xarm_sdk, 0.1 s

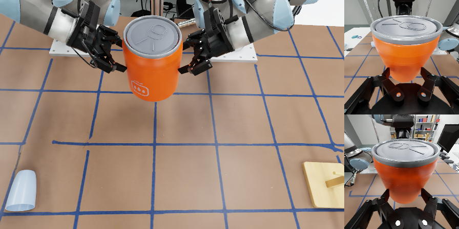R 381 -87 281, 0 82 -57, 100 0 0, 89. L 381 68 281, 0 -82 -58, -100 0 0, 89. Camera 870 7 807, -49 7 -87, 2 100 6
right.set_servo_cartesian([381.3, -87.1, 281.4, 179.8, -54.9, 90.2])
right.set_gripper_position(850)
left.set_servo_cartesian([381.4, 68.2, 280.8, 179.8, -54.9, -89.8])
left.set_gripper_position(850)

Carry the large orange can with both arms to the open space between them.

right.set_servo_cartesian([366.9, -29.3, 265.7, 180.0, -55.2, 90.3])
right.set_gripper_position(846)
left.set_servo_cartesian([367.2, 125.1, 266.3, 180.1, -55.1, -90.0])
left.set_gripper_position(849)
